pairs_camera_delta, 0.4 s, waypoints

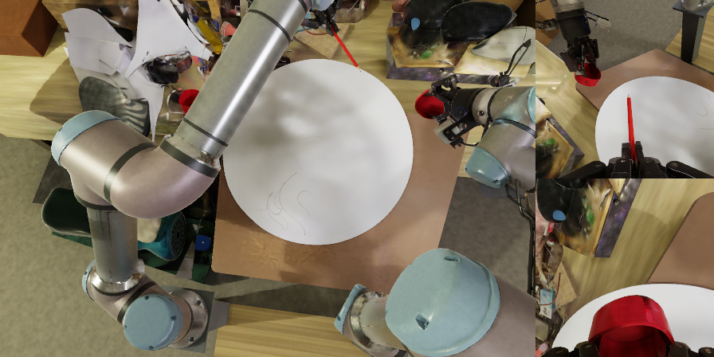R 427 -196 845, -22 -24 95, 34 89 30, 53. L 140 -334 711, 51 45 73, -77 62 16, 6. Camera 982, -7 -36 -93

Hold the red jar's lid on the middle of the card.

R: position x=-30 y=+5 z=+29 rotation rx=-1.2 ry=-1.5 rz=-1.0 grip=+34 | L: position x=+0 y=+0 z=+0 grip=-6
